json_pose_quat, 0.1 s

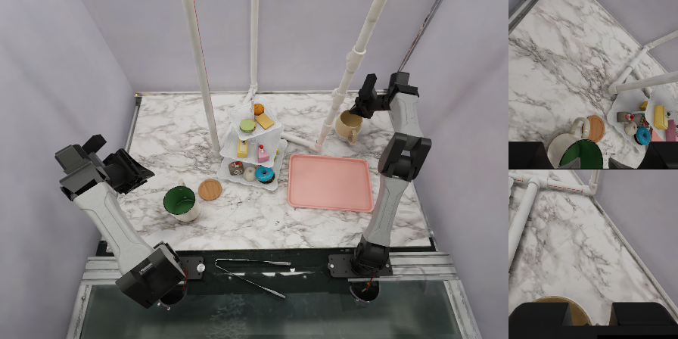R 565 -358 108, 47 66 -58, 87 -45 20, 7. L 210 344 243, 68 -23 -69, 31 -77 56, 32. Camera -167 42 961, 49 -1 -87, -1 -100 0
{"right": {"position": [0.565, -0.358, 0.108], "rotation": [0.158, -0.735, -0.500, -0.430], "gripper": 0.007}, "left": {"position": [0.210, 0.344, 0.243], "rotation": [0.222, 0.884, 0.256, 0.322], "gripper": 0.032}}

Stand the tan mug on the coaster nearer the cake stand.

{"right": {"position": [0.536, -0.372, 0.111], "rotation": [0.163, -0.736, -0.502, -0.424], "gripper": 0.000}, "left": {"position": [0.211, 0.344, 0.243]}}
